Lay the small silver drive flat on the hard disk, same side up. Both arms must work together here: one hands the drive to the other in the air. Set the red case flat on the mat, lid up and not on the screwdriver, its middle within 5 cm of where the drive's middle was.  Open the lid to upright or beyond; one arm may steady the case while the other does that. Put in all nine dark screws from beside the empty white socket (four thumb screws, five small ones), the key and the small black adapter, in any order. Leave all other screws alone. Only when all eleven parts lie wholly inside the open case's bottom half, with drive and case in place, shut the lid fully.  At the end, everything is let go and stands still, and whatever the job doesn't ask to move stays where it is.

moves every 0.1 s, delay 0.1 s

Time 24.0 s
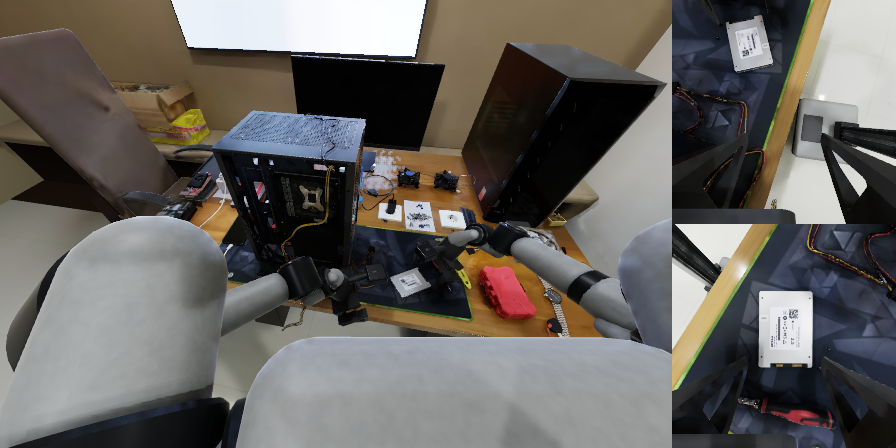C545 R565652343457588482463500593089e607574270 L518643318552585507514500401089e426578264

R496506499
R498503500500501500469
R498502500500501500469
R498502500500501500483
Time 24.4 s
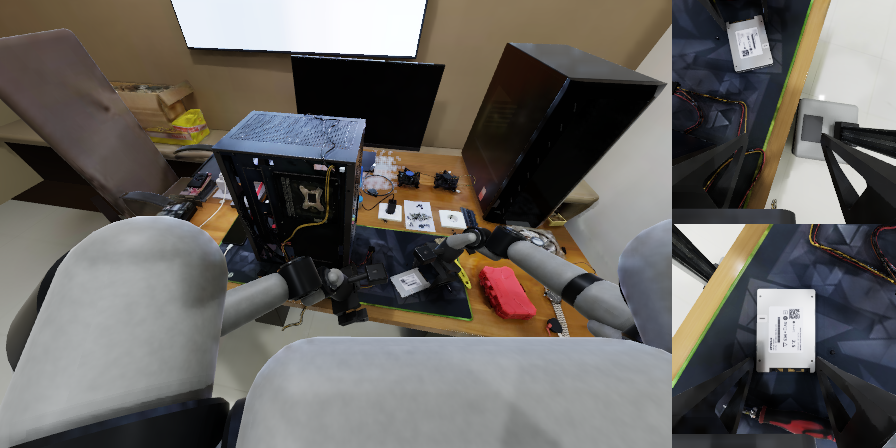C545 R564655342456588482463501593072e606575270 L518643318552585507514500401089e426578264

R499503499500501500490
R499503499500501500490
R499503498500500500490
R499503498
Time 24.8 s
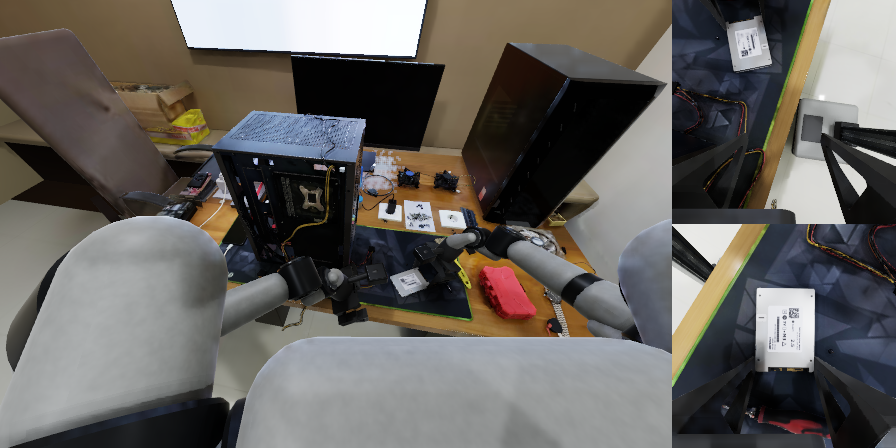C545 R564655343456588483464500593069e606575270 L518643318552585507514500401089e426578264

R499503498
R500503498
R500503498
R499503498
R499502498
R499503498
R500503498
R499502499
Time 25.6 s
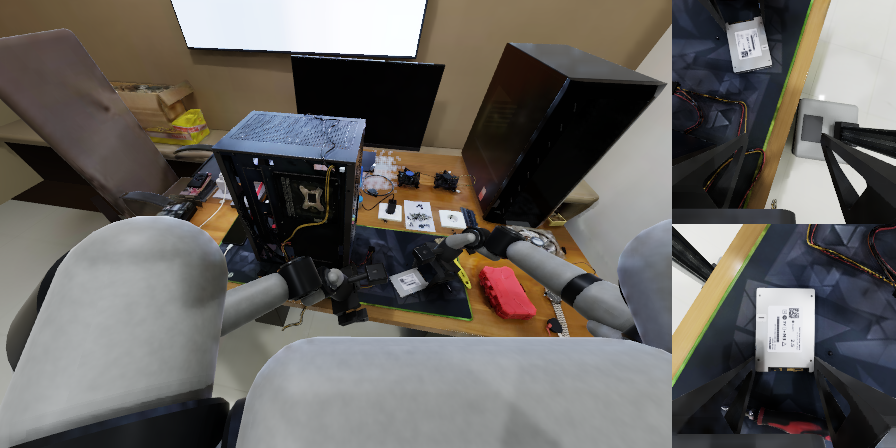C545 R564655343456588483464500593069e606575270 L518643318552585507514500401089e426578264

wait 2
R500489499 L510498503501498495500
R500476499 L521495506502496490500
R511464494 L537491509504492484500
R522457490 L548488509504490479500
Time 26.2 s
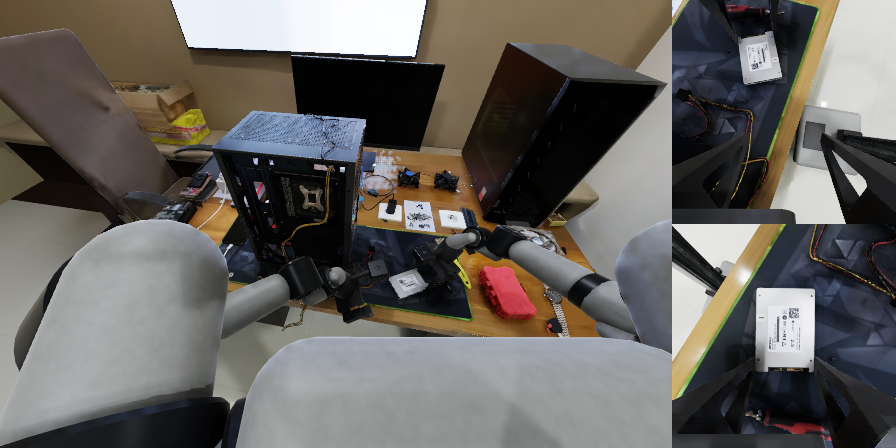C545 R562651340455588482463501593069e609572268 L522641320559580512518502402089e428582263

R528467487 L551487509504490477500
R528478487 L549488510505490478500e528529487
R515490493 L540490508504492482500e524522491
R507495500 L531492506502494487500
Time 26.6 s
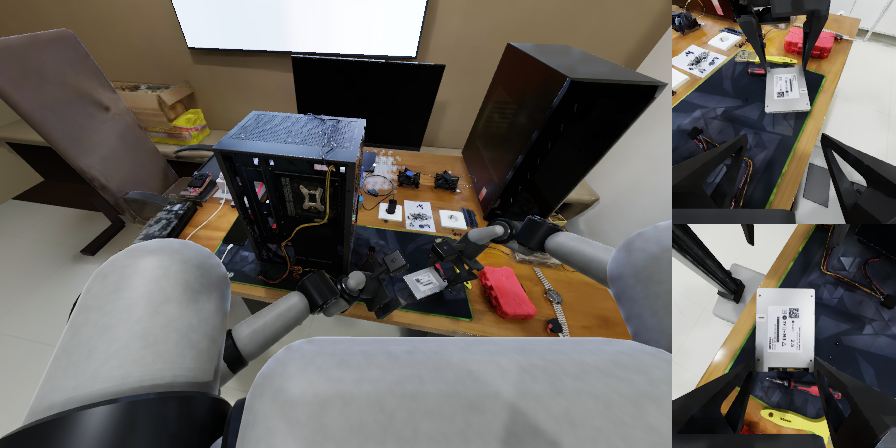C545 R571640333457588481464502593069e617561263 L541636325577558527532502405089e438593257

R501495506 L517495502501497493500
R500494507 L506498501501499497500
R500494507
R500494507
